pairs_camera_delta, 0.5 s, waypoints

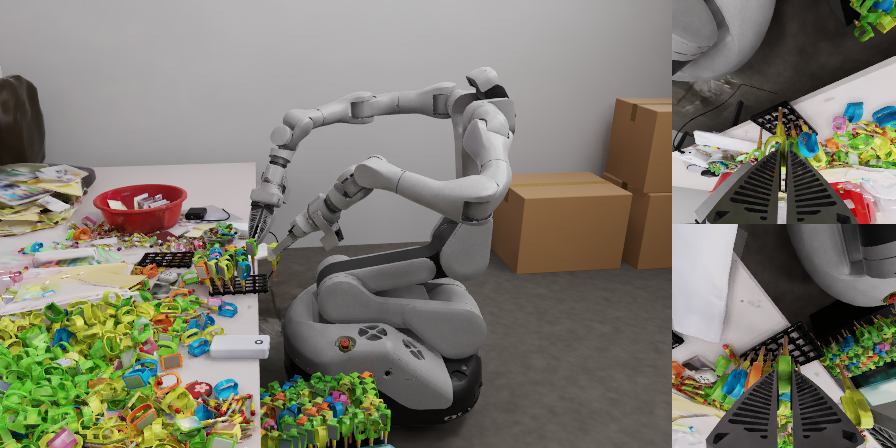R -251 48 1908, -27 95 -17, 89 18 -42, 16. L -167 76 1778, -65 53 54, -46 29 -84, 7. Base. Camera 829, 0 -94 -34

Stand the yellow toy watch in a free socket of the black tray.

R: position x=+1 y=+1 z=-1 rotation rx=-0.1 ry=-0.2 rz=+0.0 grip=-3 | L: position x=+0 y=-1 z=+0 rotation rx=-0.1 ry=-0.2 rz=+0.0 grip=-3 | base forward=+0 left=+0 turn_left=+0.0
